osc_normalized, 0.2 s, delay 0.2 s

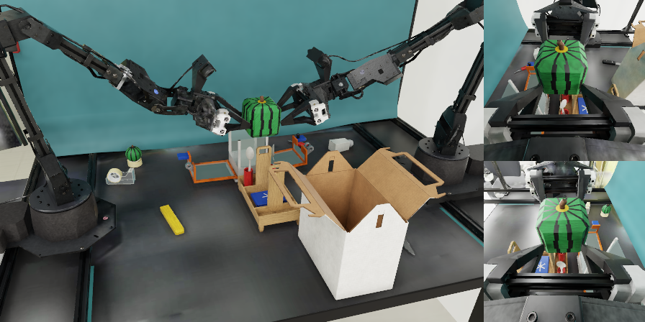R 96 -50 212, -1 94 -34, 100 1 0, 61. L 93 49 214, 6 -94 -34, -100 -7 0, 61. Camera -811 277 627, 84 -21 -49, -24 -97 0

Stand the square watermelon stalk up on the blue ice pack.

[-0.104, -0.004, -0.003, 0.001, 0.006, 0.002, -1.00, -0.106, 0.002, -0.009, 0.002, 0.007, -0.007, -1.00]
